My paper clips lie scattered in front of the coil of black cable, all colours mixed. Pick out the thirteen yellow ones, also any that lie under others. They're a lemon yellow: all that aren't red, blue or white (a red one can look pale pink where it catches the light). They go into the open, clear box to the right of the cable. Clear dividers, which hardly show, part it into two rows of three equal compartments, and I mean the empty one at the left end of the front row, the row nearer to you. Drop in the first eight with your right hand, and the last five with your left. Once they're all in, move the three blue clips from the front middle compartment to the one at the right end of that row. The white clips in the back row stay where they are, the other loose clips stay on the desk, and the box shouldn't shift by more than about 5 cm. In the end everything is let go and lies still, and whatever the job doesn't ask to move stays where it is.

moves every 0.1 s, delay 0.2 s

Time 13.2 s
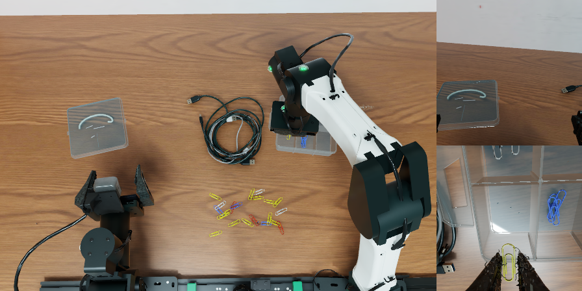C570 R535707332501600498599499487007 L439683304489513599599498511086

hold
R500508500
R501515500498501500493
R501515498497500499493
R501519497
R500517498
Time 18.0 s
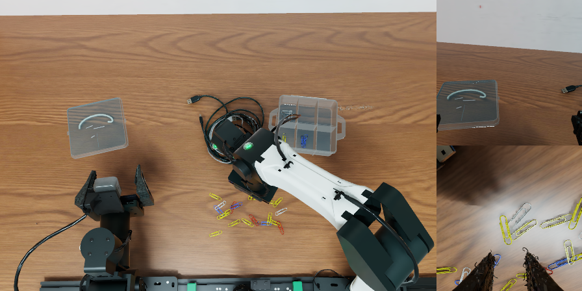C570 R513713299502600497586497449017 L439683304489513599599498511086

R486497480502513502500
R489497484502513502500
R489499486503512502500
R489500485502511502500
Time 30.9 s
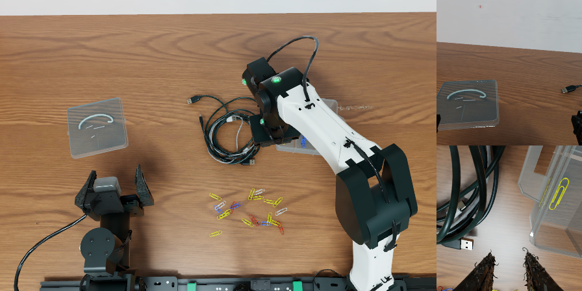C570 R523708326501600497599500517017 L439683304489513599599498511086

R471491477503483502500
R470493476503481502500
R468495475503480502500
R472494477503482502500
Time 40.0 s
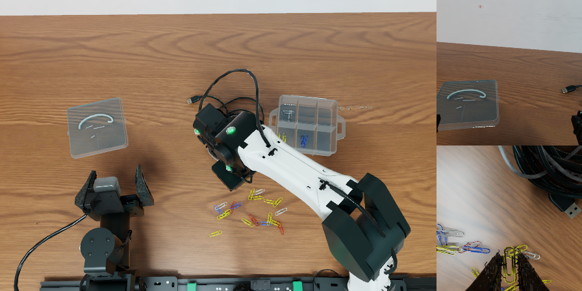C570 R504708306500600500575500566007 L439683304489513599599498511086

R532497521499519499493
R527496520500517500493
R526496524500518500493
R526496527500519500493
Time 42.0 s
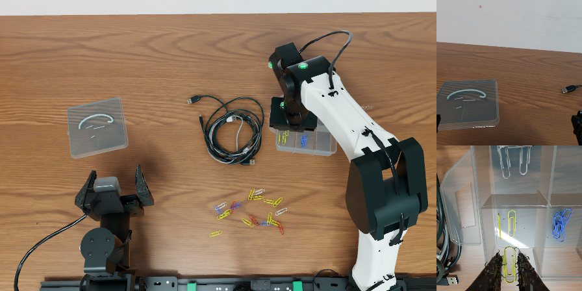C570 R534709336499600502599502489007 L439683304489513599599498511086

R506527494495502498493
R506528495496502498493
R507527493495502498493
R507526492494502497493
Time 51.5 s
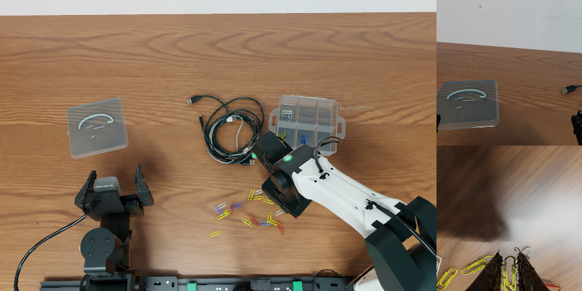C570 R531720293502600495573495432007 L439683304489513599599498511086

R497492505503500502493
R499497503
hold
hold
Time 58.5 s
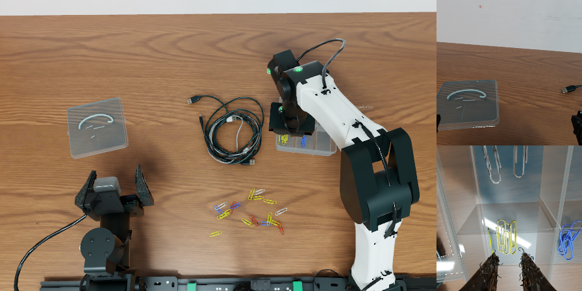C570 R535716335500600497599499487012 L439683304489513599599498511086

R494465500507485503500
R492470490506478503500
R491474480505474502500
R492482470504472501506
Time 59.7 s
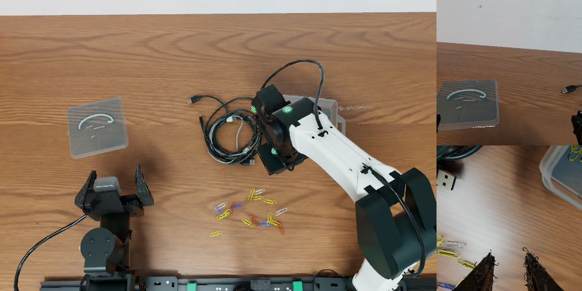C570 R528711311501600497589501545017 L439683304489513599599498511086

R493503474503473502500
R496499484503480502500
R496498488503481502500
R496498491503481502500
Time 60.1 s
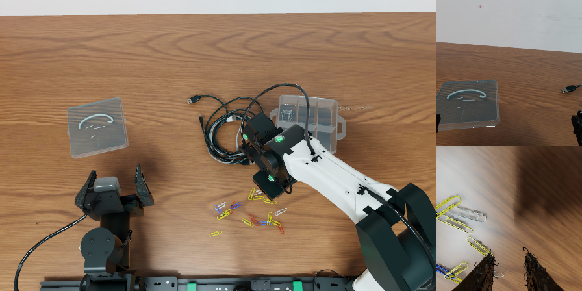C570 R526716301502600496575501566017 L439683304489513599599498511086

R497499490503481502500
R497496495503486502500
R498495497503487502500
R497495499503486502500
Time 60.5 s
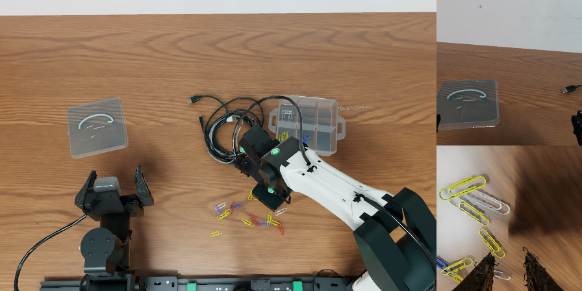C570 R525719297502600496564502577017 L439683304489513599599498511086

R497496497503485502500
R497496498503485502500
R498496497503481502500
R498497498502477502500
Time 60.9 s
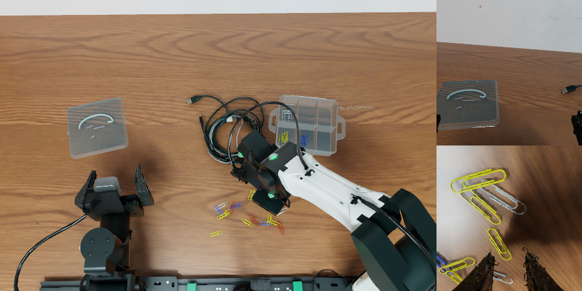C570 R525720295502600496555502583017 L439683304489513599599498511086

R498495499502481502500
R498493502503487502500
R498493502503492502500
R498492502503495502500
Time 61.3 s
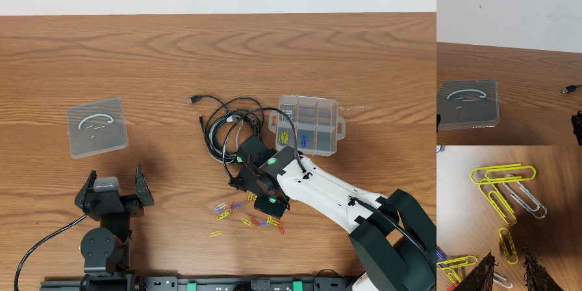C570 R525722293503600496541503591017 L439683304489513599599498511086

R498492503503496502500
R499492503503497502500
R499493503502498501500
R499495502
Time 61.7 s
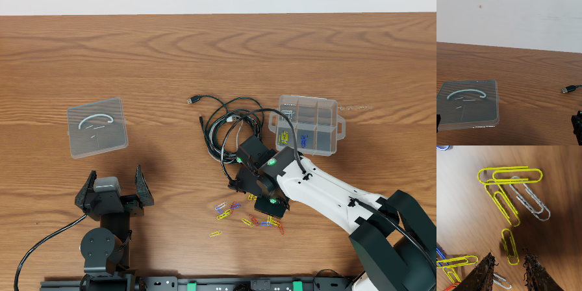C570 R524722293502600496536503593017 L439683304489513599599498511086

R500498501
R500498501
R500498501
R499498501
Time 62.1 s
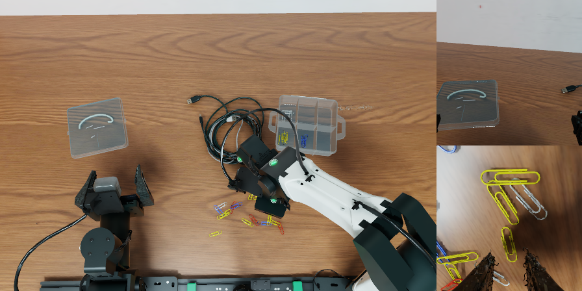C570 R524720293501600498534502594017 L439683304489513599599498511086

R499498501
R499499502
R498499502
R498499502
R499498502
R498499502
R498499502
R499499502
R499499502
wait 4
R501502498
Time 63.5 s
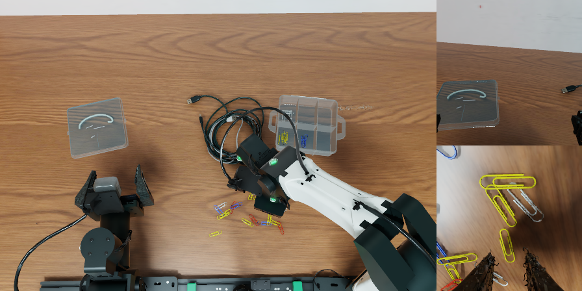C570 R523720294501600498534501594017 L439683304489513599599498511086

R501503496
R502506496
R503510495
R503512495
R505515493
R507518490497499498500
R508519489497499497500
R508518488496500497500
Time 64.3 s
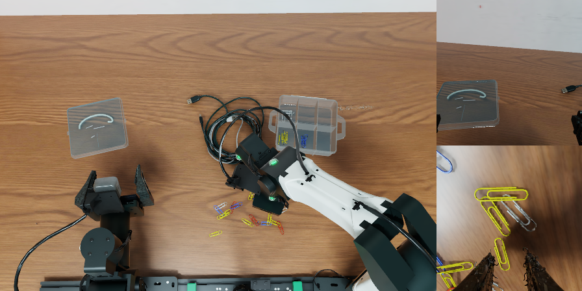C570 R522720296499600501534500594017 L439683304489513599599498511086

R508516489496500496500
R508515489496500496500
R508515489496500496500
R508514489496500496500
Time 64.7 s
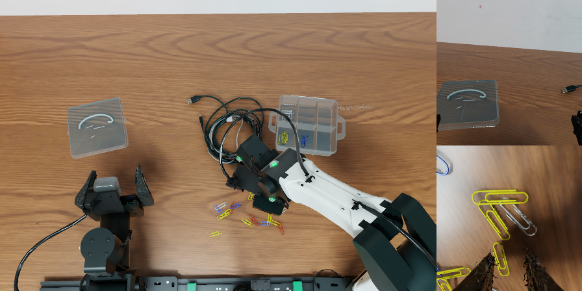C570 R522721296498600502534499594017 L439683304489513599599498511086

R508514489496500496500
R507512491496500497500
R504507495
R502503498
R502503498
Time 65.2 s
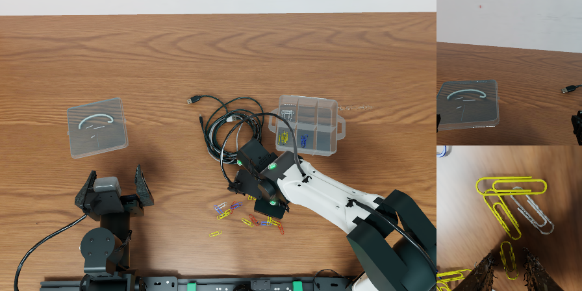C570 R524724293500600499534501594017 L439683304489513599599498511086

R502503498
R502503498
R502503498499500499482
R502503498499500499482
R502503497499500500494
R502503497499500499493
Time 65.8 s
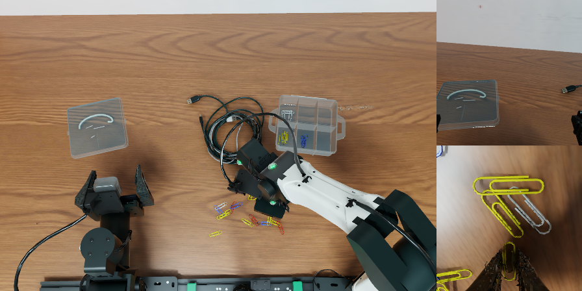C570 R524724294501600499534500594007 L439683304489513599599498511086

R502503497499500499493
R497494502501500501493
R493485507503500503493
R494480507503500503493
R493475507503500503493
R494472506503500503493
R494470506503500503493
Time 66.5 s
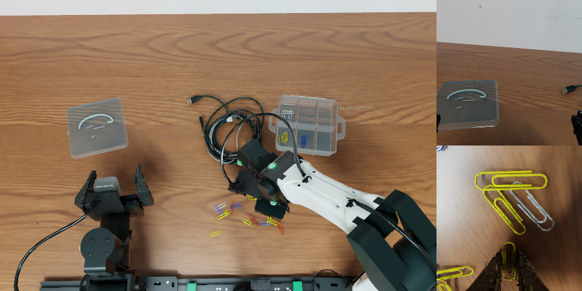C570 R524724293502600498534501594007 L439683304489513599599498511086

R495475505503500503493
R494481506503500503493
R493484507504500504493
R492484508504500504493
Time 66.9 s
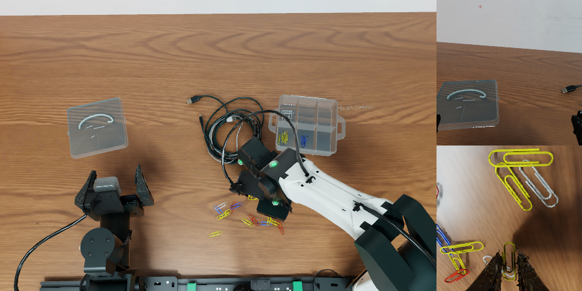C570 R526720291504600495534503594007 L439683304489513599599498511086

R492484509504500504493
R492484509504500504493
R492484509504500504493
R491484509504500504493
R492487508504500504493
R496492505502500503493
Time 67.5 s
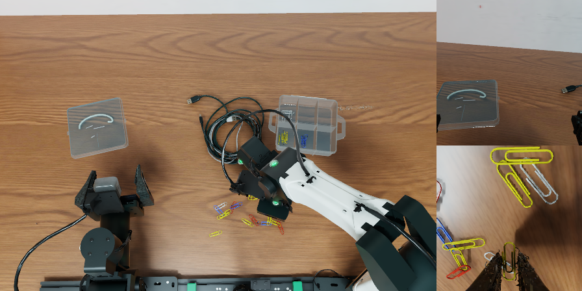C570 R525719292504600496534502594007 L439683304489513599599498511086

R499497501
hold
hold
hold
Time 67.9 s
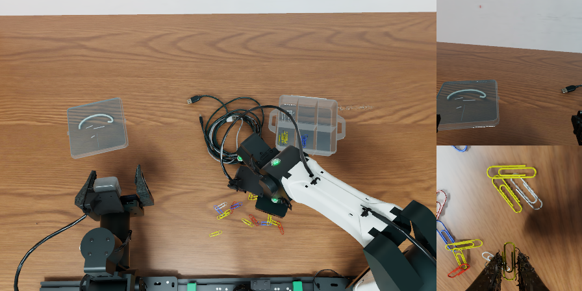C570 R524717293501600499534501594007 L439683304489513599599498511086

R500496503500508500493
R501494505500516500493
R502491511500522500493
R504489515500526500493
R507488522500528500493
R509489525499528499493
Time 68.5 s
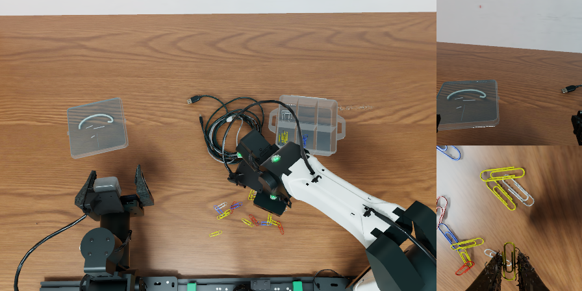C570 R524714295501600499545501589007 L439683304489513599599498511086

R511492529499528499493
R511497530498528498493
R512500531497528498493
R512502531497528498493
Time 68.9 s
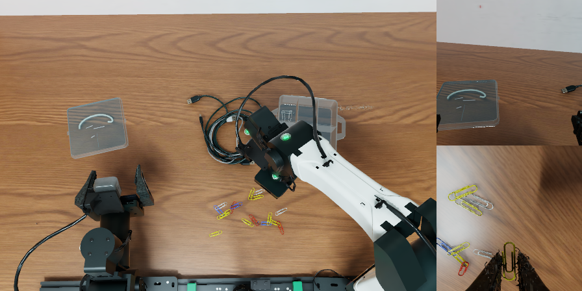C570 R526707304499600501568500574007 L439683304489513599599498511086

R513504533497528498493
R513505532497527498493
R513508533497527498493
R513510532497528498493
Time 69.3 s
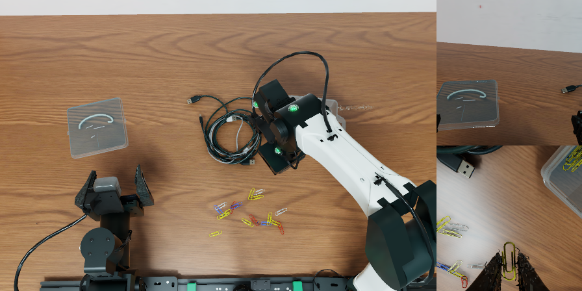C570 R529704315500600500585500552007 L439683304489513599599498511086

R513513530497528498493
R513515527496528498493
R512519523496528499493
R511522520496528499493
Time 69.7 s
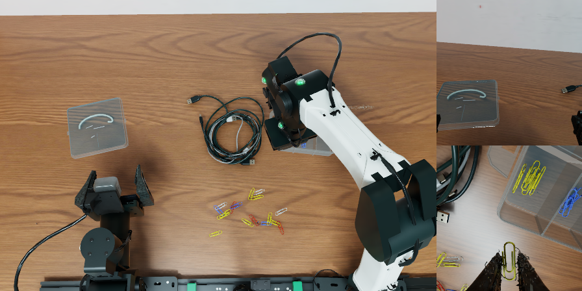C570 R532703325500600500596500528007 L439683304489513599599498511086

R509524512496528499493
R507526507496529498493
R505526504497521498493
R504527503498514499493
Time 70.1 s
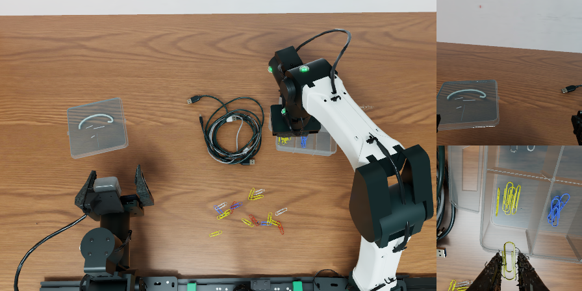C570 R534706331500600498600500502007 L439683304489513599599498511086

R505528501497508498493
R507529496495505498493
R508531493494503497493
R508532493495503497493
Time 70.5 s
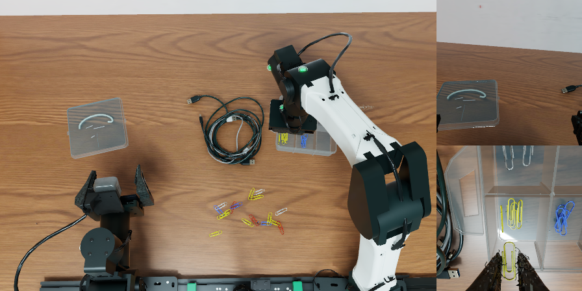C570 R533708334498600502599502489007 L439683304489513599599498511086

R508531494495502497493
R509529493494502497493
R509528492494502497493
R509526492494502497514
